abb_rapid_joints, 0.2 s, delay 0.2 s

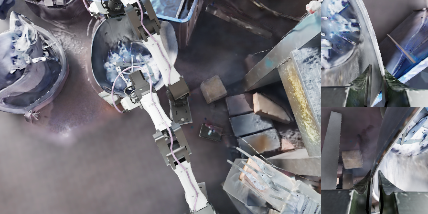R joints 106 154 121 -46 2 -94, -108 305 359, -2 19 -98, -34 92 19, 8. L joints 110 153 129 -64 -21 -84, -205 694 386, -35 -10 -93, -27 96 -1, 14. Camera -121 0 1571, 3 19 -98, 98 -18 0
T_ROB_R: MoveAbsJ [105.7,153.5,121.2,-46.5,1.8,-94.5], vmax, fine, tool0;
T_ROB_R: g_MoveTo 8.4;
T_ROB_L: MoveAbsJ [110.4,153.3,129.0,-64.1,-21.2,-84.5], vmax, fine, tool0;
T_ROB_L: g_MoveTo 13.9;

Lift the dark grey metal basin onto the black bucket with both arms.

T_ROB_R: MoveAbsJ [105.2,155.7,117.9,-41.3,1.3,-94.4], vmax, fine, tool0;
T_ROB_R: g_MoveTo 0.0;
T_ROB_L: MoveAbsJ [110.0,154.2,123.9,-58.5,-20.8,-84.4], vmax, fine, tool0;
T_ROB_L: g_MoveTo 0.0;
